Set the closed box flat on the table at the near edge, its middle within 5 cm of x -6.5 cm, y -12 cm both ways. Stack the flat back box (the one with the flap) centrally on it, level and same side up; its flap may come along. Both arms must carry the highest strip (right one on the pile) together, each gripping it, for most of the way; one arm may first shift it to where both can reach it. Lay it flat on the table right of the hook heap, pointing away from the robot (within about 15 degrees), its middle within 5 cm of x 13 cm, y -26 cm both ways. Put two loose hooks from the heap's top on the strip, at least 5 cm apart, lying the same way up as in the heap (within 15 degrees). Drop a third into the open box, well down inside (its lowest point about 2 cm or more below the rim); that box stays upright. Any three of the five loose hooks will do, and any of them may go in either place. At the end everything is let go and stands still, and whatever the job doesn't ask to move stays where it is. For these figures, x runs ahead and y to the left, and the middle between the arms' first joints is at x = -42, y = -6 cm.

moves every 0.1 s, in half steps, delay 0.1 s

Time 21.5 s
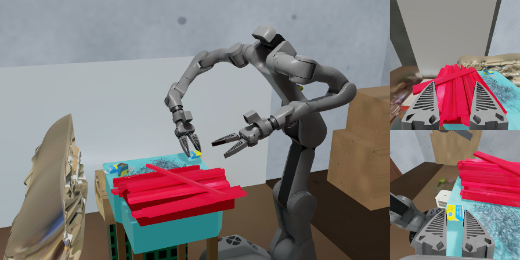C520 R499707712535568436413499451054e517619831 L522667634411533468466501594119e676619695

R509528502
R509524502
R507518500498500499490
R507516500
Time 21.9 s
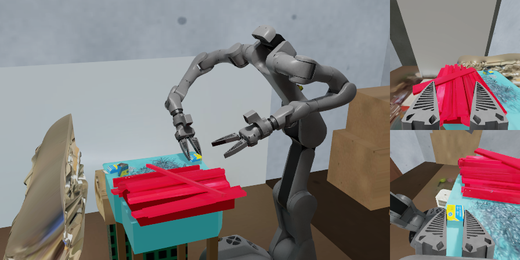C520 R499711712535568435413499451054e517620830 L522667634411533468466501594119e676619695

R508518503
R508518503
R506516502
R507516500
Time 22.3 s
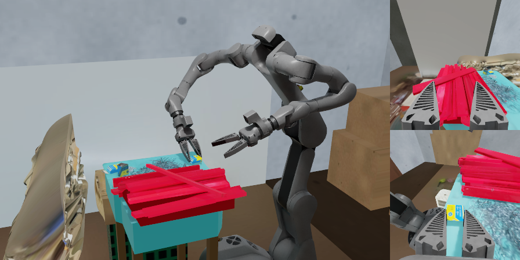C520 R499713712535567435413499451054e517621830 L522667634411533468466501594119e676619695

R507512500
R507508500
R506506502
R506506502
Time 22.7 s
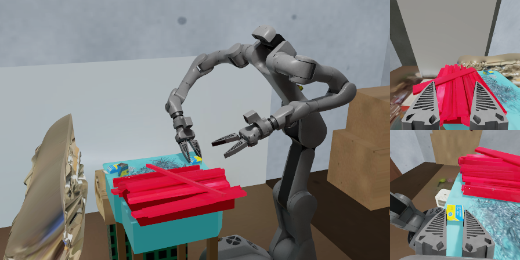C520 R499714712536567435413499451054e517622829 L522667634411533468466501594119e676619695

R504504501
R504504501
R504504501
R504504501
R504504501
R503504502
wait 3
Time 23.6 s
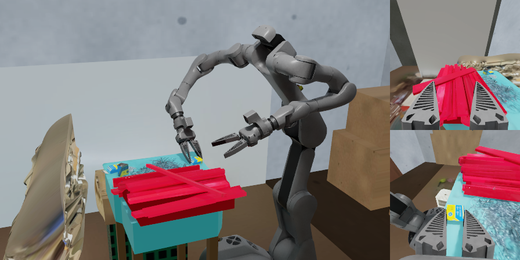C520 R500714712536567435413499451054e517622829 L522667634411533468466501594119e676619695

hold
R500500500500500500515
R500500500500500500515
R500500500500500500514
hold
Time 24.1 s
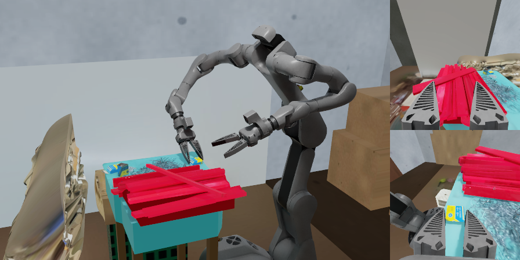C520 R500714712536567435413499451067e517622829 L522667634411533468466501594119e676619695

hold
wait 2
R498474503
R494448508
R472430507502506501500
